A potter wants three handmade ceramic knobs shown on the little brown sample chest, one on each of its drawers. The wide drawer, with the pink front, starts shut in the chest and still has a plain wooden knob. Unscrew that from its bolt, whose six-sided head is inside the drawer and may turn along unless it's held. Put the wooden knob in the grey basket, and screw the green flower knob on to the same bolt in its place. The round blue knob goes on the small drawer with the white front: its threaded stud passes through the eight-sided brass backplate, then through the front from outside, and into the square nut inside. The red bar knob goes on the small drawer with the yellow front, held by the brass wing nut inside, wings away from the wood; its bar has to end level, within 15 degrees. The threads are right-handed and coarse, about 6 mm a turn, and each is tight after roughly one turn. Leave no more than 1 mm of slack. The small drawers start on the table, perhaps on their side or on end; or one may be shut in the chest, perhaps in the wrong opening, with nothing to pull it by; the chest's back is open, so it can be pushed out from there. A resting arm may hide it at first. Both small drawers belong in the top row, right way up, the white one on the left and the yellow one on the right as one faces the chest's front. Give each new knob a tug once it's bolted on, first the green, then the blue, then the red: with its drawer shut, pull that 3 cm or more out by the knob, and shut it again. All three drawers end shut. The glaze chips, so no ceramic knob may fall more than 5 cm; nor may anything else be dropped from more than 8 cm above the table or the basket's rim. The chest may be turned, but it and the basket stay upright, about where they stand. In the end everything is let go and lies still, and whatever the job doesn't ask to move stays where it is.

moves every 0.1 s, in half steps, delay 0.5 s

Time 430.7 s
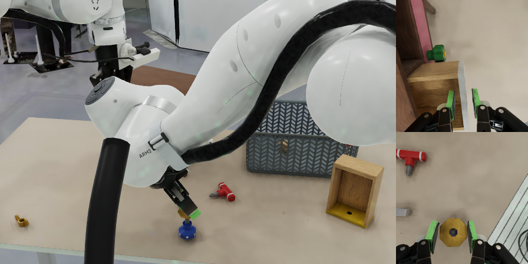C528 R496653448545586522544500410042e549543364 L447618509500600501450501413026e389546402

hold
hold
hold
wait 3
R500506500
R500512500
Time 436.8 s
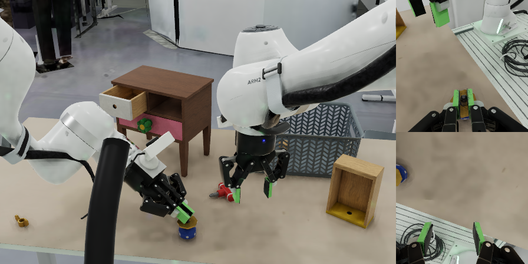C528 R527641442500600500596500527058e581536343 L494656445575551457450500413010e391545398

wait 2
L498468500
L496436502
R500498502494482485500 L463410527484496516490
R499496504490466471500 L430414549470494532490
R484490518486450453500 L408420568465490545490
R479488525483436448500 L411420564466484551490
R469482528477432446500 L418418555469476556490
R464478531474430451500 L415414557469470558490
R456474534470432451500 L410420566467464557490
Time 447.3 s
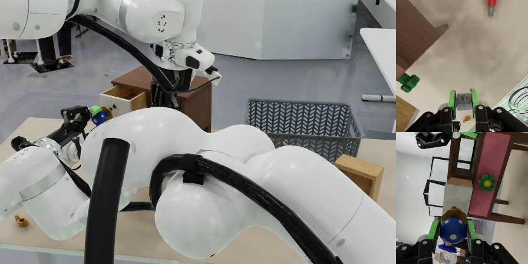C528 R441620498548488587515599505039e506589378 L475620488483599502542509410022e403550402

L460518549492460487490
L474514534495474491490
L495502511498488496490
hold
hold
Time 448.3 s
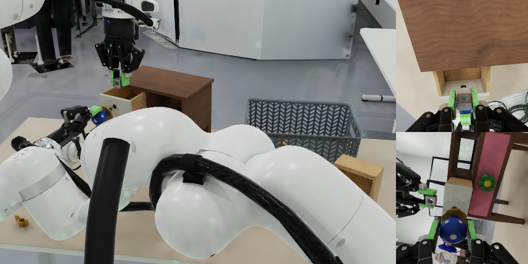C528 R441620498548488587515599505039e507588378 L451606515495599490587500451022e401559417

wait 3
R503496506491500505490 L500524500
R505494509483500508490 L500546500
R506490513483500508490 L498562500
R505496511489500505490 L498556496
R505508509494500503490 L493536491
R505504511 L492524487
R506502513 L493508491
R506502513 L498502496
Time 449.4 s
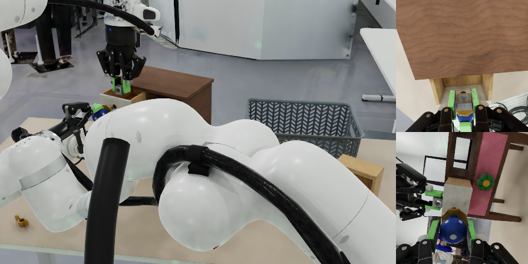C528 R442618499548496588511599498039e508586379 L451613515495599490587499451022e401558417

R506500513
R506500513
R506500515
R504500514
R501500510
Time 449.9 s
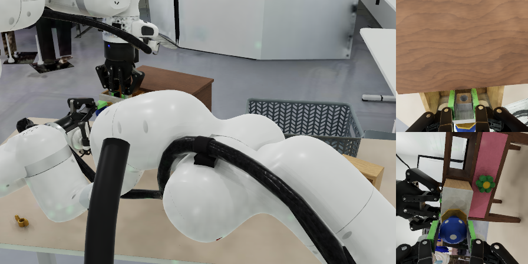C528 R443618502548500588509599495039e510584380 L450620513495599490587499451022e399555413

R501502506
R501502504
R501500504
R501500504
R501500504
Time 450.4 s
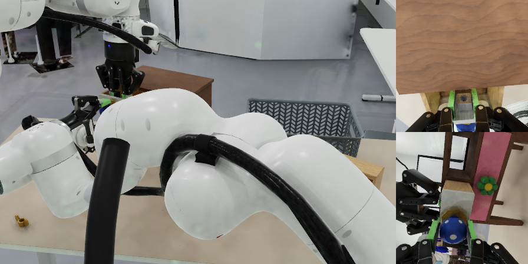C528 R445618504548500588509599495039e510584381 L450620514495599491587500451022e399555413

R501500504
R501500504
R501500504
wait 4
R501500504521500540490
R501502504544500577490 L498500496
R502502502551500586490 L498502496
R502502502551500586490 L499502494
R502502502550500588490 L499500494
R502500504550500588490 L499500496
R502502504552500588490 L499500496
R502502504551502586490 L499500496
R502500502550502588490 L499500494
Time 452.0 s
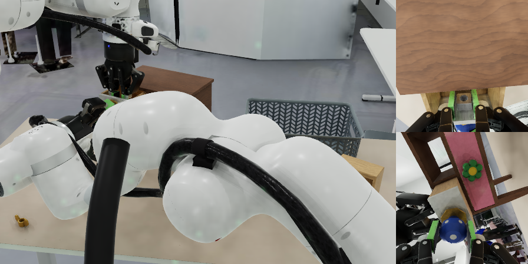C528 R444618504548500588456587524039e509585381 L450620514495599491587500451022e399555413

R500500502547500587490 L497500494
R502500502549500586490 L498500496
R502502504549500586490 L499500496
R502502504549502586490 L499502496
R502500504549502586490
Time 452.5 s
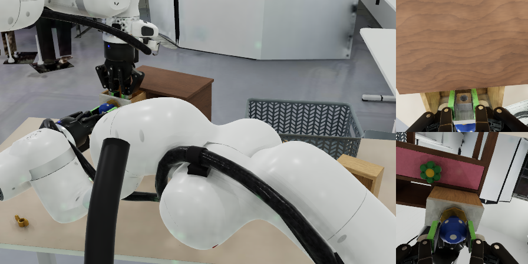C528 R444619505549499587413507549039e508588381 L450620514495599491587500451022e399555413

R502500504549502586490
R502500504549500586490 L499500496
R502500502547500587490 L499500496
R502500502549500584490 L498500496
R502500502549500586490 L498500496
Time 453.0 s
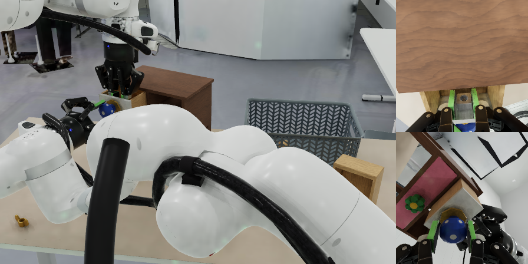C528 R444618504550500587447421530039e507591381 L450620513495599491587500451022e398554413

R502500504549500586490
R502500504547500587490
R502500504549500586490
R504500503549500586490 L499500496
R504502501549500586490
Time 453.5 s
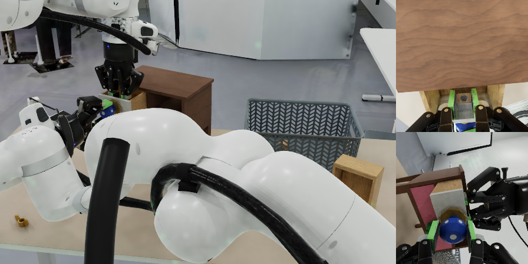C528 R444618504550500587527405485039e506593381 L450620513495599491587500451022e398554413

R504500501537498566490
R504500503526498543490
R502502504513500521490
R502500504
R502500504
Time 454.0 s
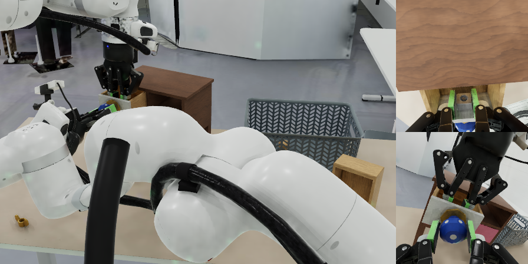C528 R444618504550501587583472452039e507592381 L449620513495599491587500451022e398554413

R502500504
R502500504
R502500504
R502500504
R502500504
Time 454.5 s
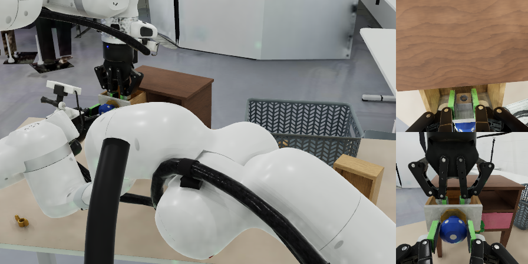C528 R444618504549501587587503451039e507589380 L449620513495599490587500451022e398554412

R502500504
R502500504
R502500504
R502500504
R502500504
R502500502500500500520
R500500500500500500520
R500500500500500500520
R500502498500500500514
R498504496477500461505 L501498506
R498502496456500423500 L501498506
R496500497451502414500 L501500504
R496500499451504414500
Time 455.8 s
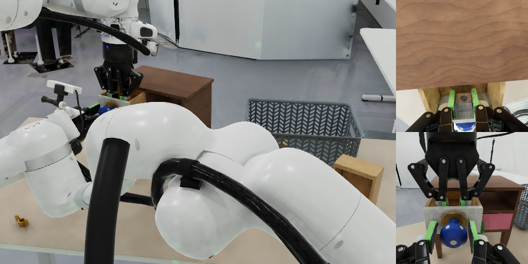C528 R445618505549501587587503451049e507590380 L449620512495599490587500451022e398554412

R496504499451504414500
R498504500450502412500
R498500498450502412500
R500498498451502414500
R498502496451502414500
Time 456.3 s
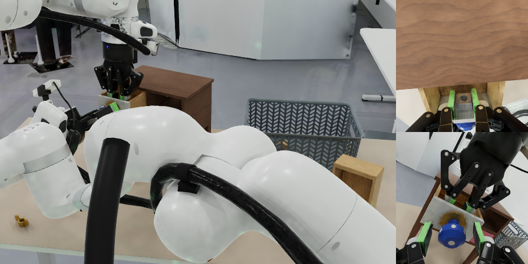C528 R444618505550500587572445459059e506592380 L449620512495599490587500451022e398554412

R498502496453502415500
R500500498466502436500
R500498498476500457500
R500500498487500479460
R499502496498500496460
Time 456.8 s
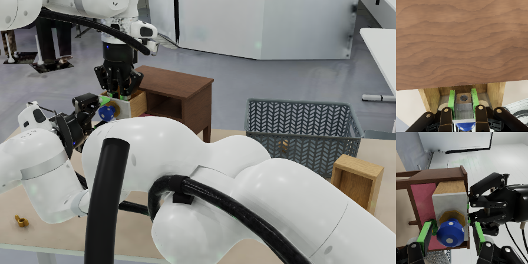C528 R444618505551499586500400499059e505596381 L449620512495599490587500451022e398554412

R501502496500500500460
R501504496500500500460
R501502496500500500462
R499500496500500500462
R499500496500500500462
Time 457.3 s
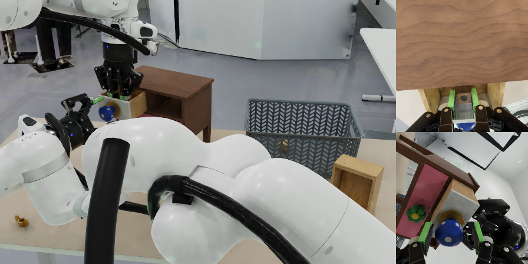C528 R444618505550498586458412522052e505596381 L449620512495599490587500451022e398554412

hold
hold
hold
hold
R500500500517498538490
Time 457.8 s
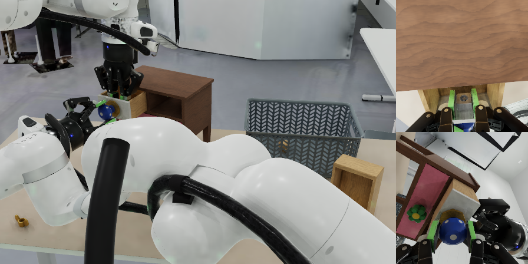C528 R444619505550498586458412522039e505595381 L449620512495599490587500451022e398554412

R500500500536496574490
R500504500537494584490
R500506500537494582490
R500506498538496580490
R498508500542498579490
R496508501544498579490
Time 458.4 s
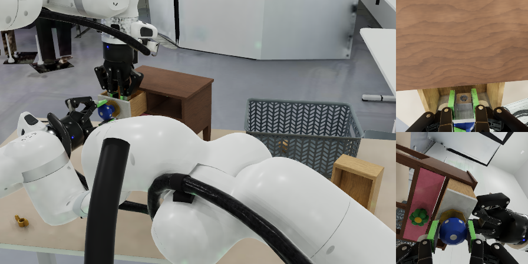C528 R444618505550499587477403512039e505594380 L449620512495599490587500451022e398554412

R496508501544496579490
R496508499544494579490
R496506499544494579490
R494506499544496579490
R492506499544496579490
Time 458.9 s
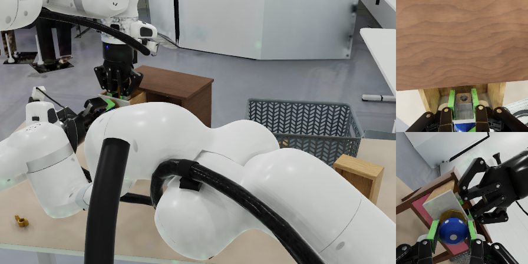C528 R444618505547501588552419473039e507588379 L449620512495599490587500451022e398554412

R492504501534496560490
R492504501523496541490
R492502501511496521490
R490502501
R490502501
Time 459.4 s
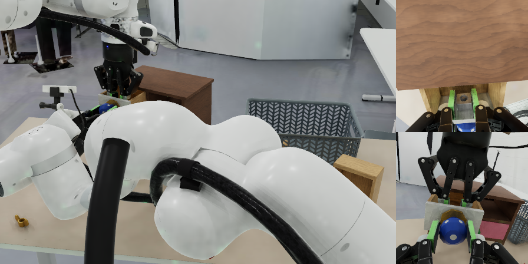C528 R445618505546497589589494454039e507587377 L449620512495599491587500451022e398554412

R490502501
R490502501
R490502501
R490502501
R492502501
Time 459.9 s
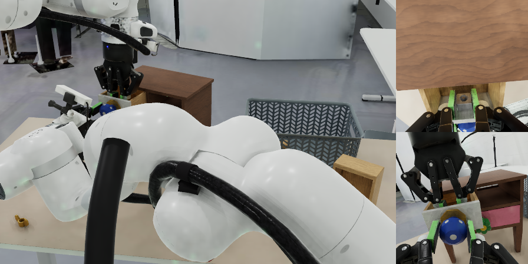C528 R445618504546495588587524456039e507587377 L449620512495599490587500451022e398554412

R492502501
R492502501
R492502501
R492500501
R492500501
R492502501
R492500501
R492500501
R494502501516498532490
R496502501534498562490
R496502501531498553490
R498502500521500536490
R498500500510500519490
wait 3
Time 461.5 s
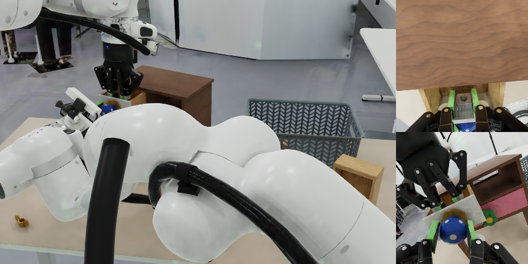C528 R445618504547495588576553462039e506587377 L449620512495599490587500451022e398554412

R498500500500500500514
R498500500500500500514
R498500500500500500514
R502500500500500500508
R508500503482502468500
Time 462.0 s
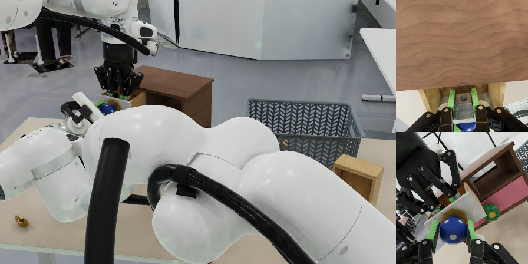C528 R445618504547495588569564466039e506587377 L449620512495599490587500451022e398554412

R504500503466502438500
R500496500463502432500
R500498500463500432500
R500500500461500432500
R502500502461502432500
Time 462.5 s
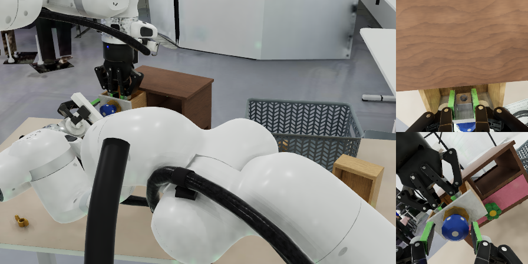C528 R444619504547495588573559465053e506588376 L449620512495599490587500451022e398554412

R502498502471502449500
R502500500482500466500
R502502500490500483460
R500500498498500498460
R500498498513500527460
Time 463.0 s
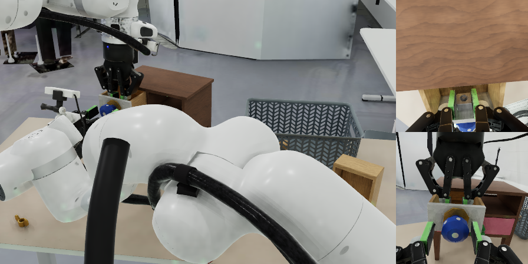C528 R444618505545496589589489455053e506587377 L450620512495599490587500451022e398554412

R500500500527500551460
R500502502532498560462
R500502502532498560462
R500504500524498545461
R500506500516500532460
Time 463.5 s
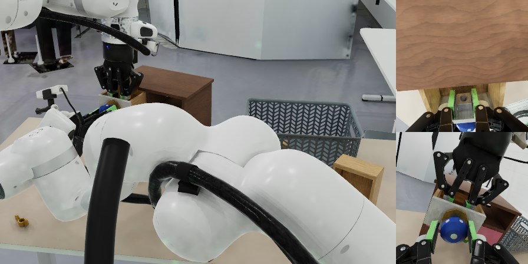C528 R444618504545497589585469457040e506587377 L449620512495599491587500451022e398554412

R498508500508500517460
R498508502
R498508502500498500461
R498506502498498500461
R498506502498498502461
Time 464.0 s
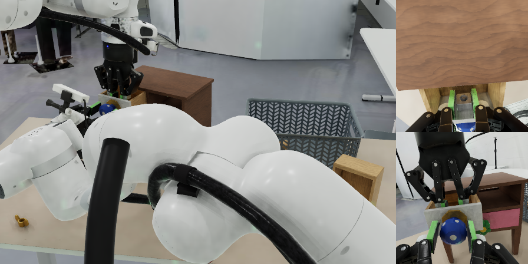C528 R445617504546495589587522456040e506587376 L449620512495599491587500451022e398554412

R498506502
R498506502
R498506502
R498506502
R498506502
R498506502
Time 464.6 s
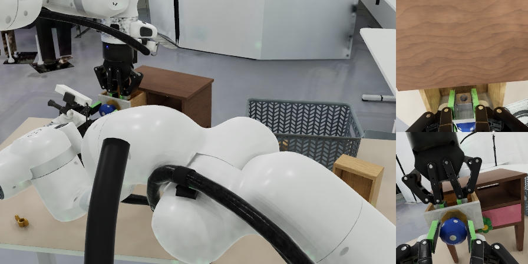C528 R445618504546495588586527456039e506587376 L449620512495599490587500451022e398554412

R498506502
R498506502
R498506500500500500515 L502498500502500500514
R498504500500500500515 L502498500502500500512
R498504500500500500515 L502498500502500500512
R502500500500500500511 L498498502500502502505
R504494499 L493476509
R502496498 L497450510
R507502511504502514500 L489422509502500500500
R515502524510504527500 L479416509
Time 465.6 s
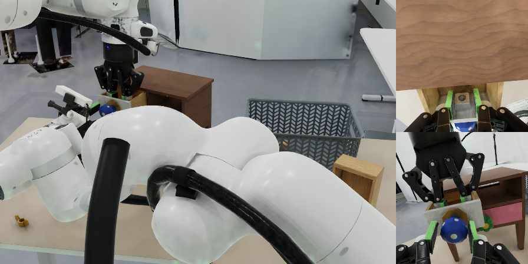C528 R444619504546496589586527457048e506587376 L450620512495599491587499451031e398554412

R516500528507502519500 L456440520504500498500
R507502521503500508500 L447464529506500497500
R508500517 L455488526506500497500
R513498527 L470488516
R524498547498500500500 L491494505
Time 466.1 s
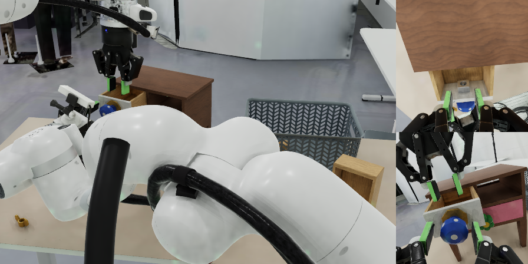C528 R445618506547497588583534457054e506588377 L449608513495600492587500451034e398554413

R530500559 L496498502
R527498557498500502500
R522500550
R514498534
R511500525
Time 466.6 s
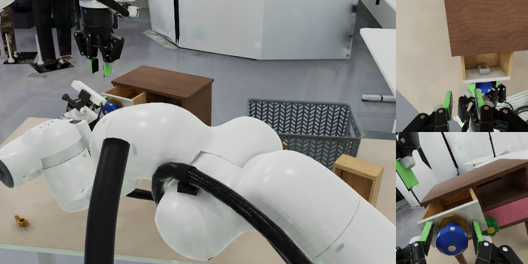C528 R449619512548498588581541457055e507589381 L439600518497600495587500451034e395553413

R505500511
R501500504
R495498493
R490498481
R487498473
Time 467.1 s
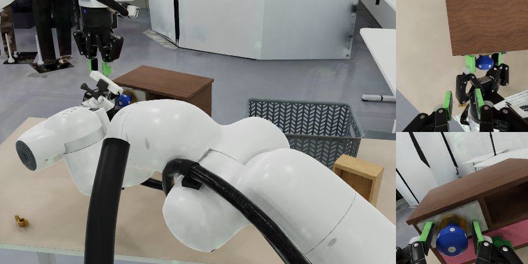C528 R456618524548500588580541456055e510592387 L438600518497600495587500451034e395553413

R489500475
R497500490
hold
hold
hold
hold
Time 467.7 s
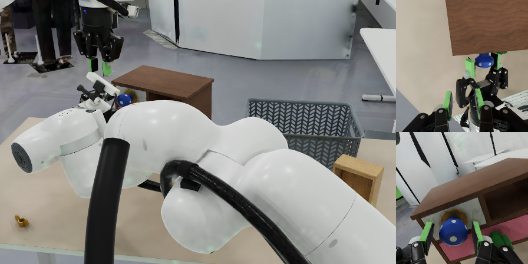C528 R453618521548500588580541456055e509592386 L438600518497600495587500451034e395553414

hold
R500500500498502500460
R498500500498502498460
R498498500500500498460
R500502502500500500460
R493502489500500500462
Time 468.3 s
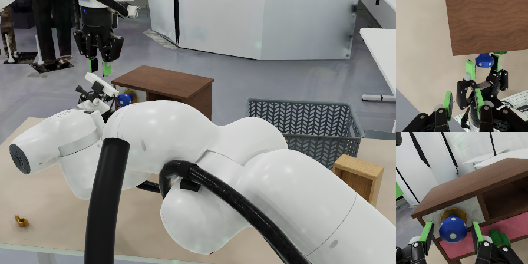C528 R453618521548499588580541456055e509591385 L438600518497600495587500451034e395553414

R485502476500500500462
R477502461500500500462
R474502455
R479500460
R484500468
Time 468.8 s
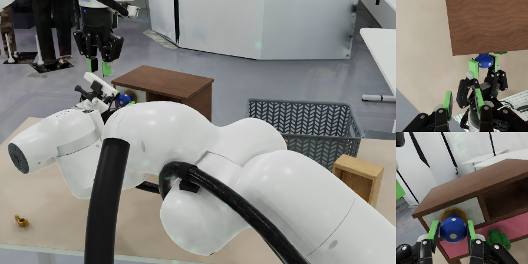C528 R453618520548500587580540456039e509592385 L438600518497600495587500451034e395553414

R492500483
R497500492
hold
hold
R510500515
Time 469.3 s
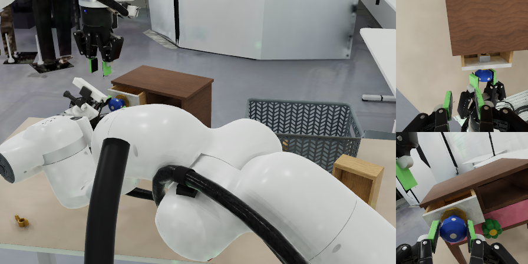C528 R448618512548499588580540456038e507590381 L438600518497600495587500451034e395553414

R518500530
R524500543
R524500543
R514500530
R509500523
R504500512
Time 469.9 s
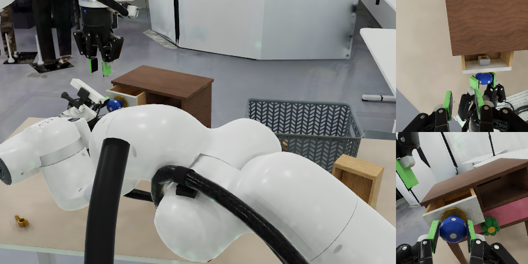C528 R448618512548500587580540456038e507590381 L438600518497600495587500451034e395553414

R501500504
R501500504500500500514
R498500502500500500514
R498500502500500500514
R498500502500500500509
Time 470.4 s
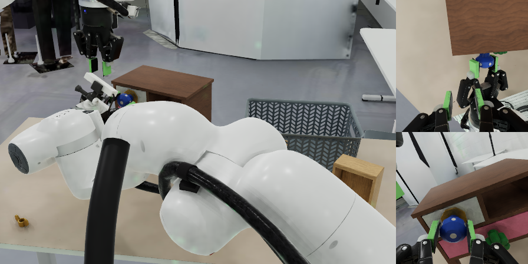C528 R453618520549500587580540456038e509592385 L438600518497600495587500451034e395553414

R486500472496500499500
R477500443494498497500
R508498424468494484500
R549500427442490473500
R587496440424482473500
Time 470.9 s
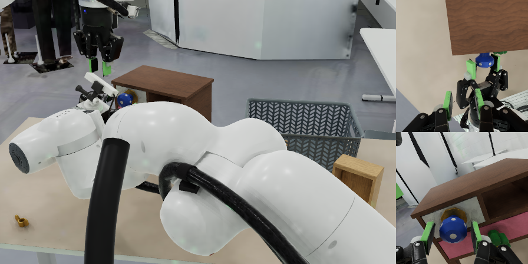C528 R453618521549500587580541456052e509590384 L438600518497600495587500451034e395553414

R595498437418478470500
R598508433418478474500
R595506435423478478500
R597502441425474483500 L522512479499480494500
R601502441428474487500 L543524456497458490500
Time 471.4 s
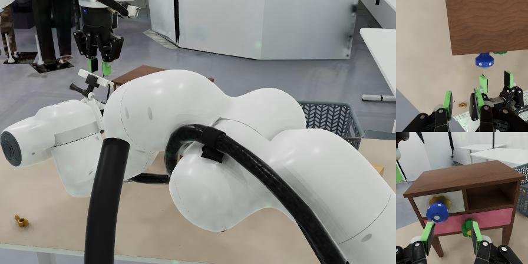C528 R457618506545520587587513452053e516573376 L438600518497600495587500451034e395553414

R610500444429474493500 L571540426494438487500
R614500443429474495500 L582548413492422485500
R620498448434472502500 L587556410490418485500
R623496450439472508500 L584560415488418487500
R627498454445472513500 L587566422489416489500
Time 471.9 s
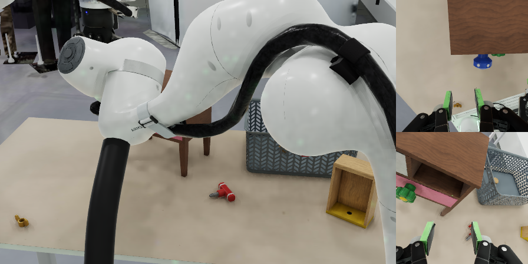C528 R483618491538568563592466481053e542548369 L441601516500600494592498461034e394552412

R624498460450474517500 L587570426487416492500
R625500466457476524500 L586576435487416494500
R625498468461476527500 L585578443487416496500
R627500470468476532500 L587582457487416496500
R625502472472478536500 L588584467487416496500
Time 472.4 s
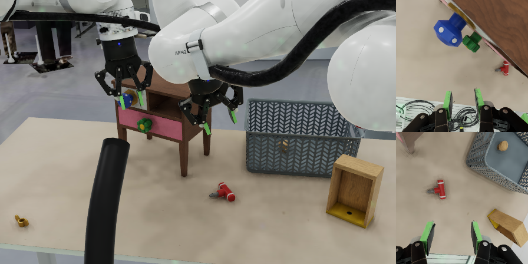C528 R516618478526594520591469527053e559540364 L463615495517598491593487535034e391545399

R626506478479478543526 L591586488489418495500
R627508482484478546526 L592584496491418493500
R623516484497480553524 L580570510493428491500
R621522487505482558515 L567556518495438491500
R615532483521486566507 L545532520497456492500
